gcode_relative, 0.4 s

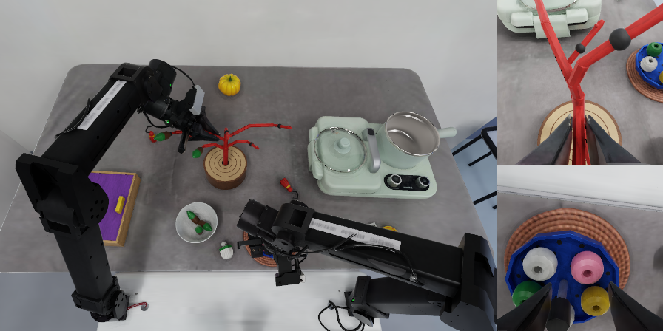R 139 -80 86, 11 -1 -99, -11 99 -2, 45. L 385 66 197, -9 -77 -64, -99 11 0, 8. Camera 0 6 770, 46 -4 -89, -1 -100 4

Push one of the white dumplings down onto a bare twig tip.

T1 G91 G1 X10.8 Y-36.6 Z0.3 A-1.1 B4.0 C27.2 S45.0
T2 G91 G1 X0.4 Y-0.1 Z-0.6 A-0.1 B-0.2 C0.2 S0.0
